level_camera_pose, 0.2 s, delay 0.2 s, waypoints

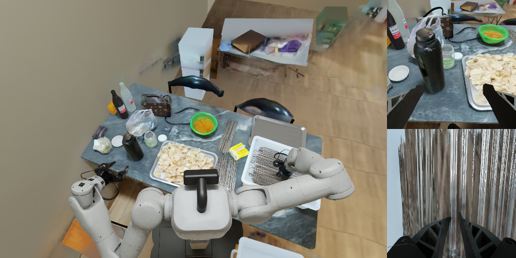R 487 1186 442, -8 100 4, 38 -1 93, 17. L -390 1011 436, 29 58 76, 94 -3 -33, 82. Camera 1287, -1 84 55, 100 1 0
R622797360492600504538499593017 L402753359529558576594497467082

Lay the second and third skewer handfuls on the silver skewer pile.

R623798359492600504538500592016
